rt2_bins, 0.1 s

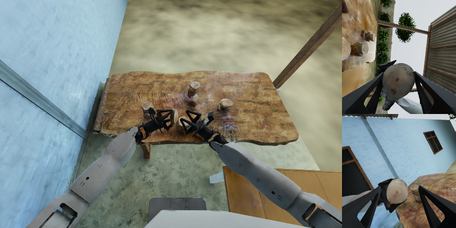R 517 -9 254, 54 77 33, 80 -35 -48, 89. L 530 55 236, 42 -89 19, 8 24 97, 70. Head 0 58. Camera 161 60 849, 53 0 -85, 1 -100 0

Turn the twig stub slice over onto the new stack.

0 128 128 128 128 128 128 0 128 128 128 128 128 128 171 128 128
